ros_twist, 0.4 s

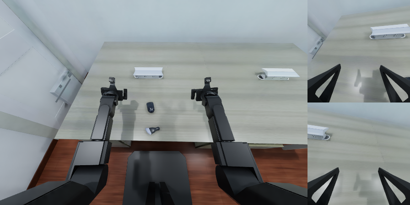R 611 -278 172, 84 -11 -53, -2 -99 16, 99. L 614 271 171, 84 11 -53, 3 -99 -15, 99. Base. Camera 219 27 679, 51 0 -86, 0 -100 0

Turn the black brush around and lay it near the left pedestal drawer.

right_twist: {linear: {x: 0.000, y: 0.000, z: 0.000}, angular: {x: 0.00, y: 0.00, z: 0.00}}
right_gripper: {position: 0.099}
left_twist: {linear: {x: 0.000, y: 0.000, z: 0.000}, angular: {x: 0.00, y: 0.00, z: 0.00}}
left_gripper: {position: 0.099}
cmd_vel: {linear: {x: 0.023, y: 0.000}, angular: {z: 0.001}}
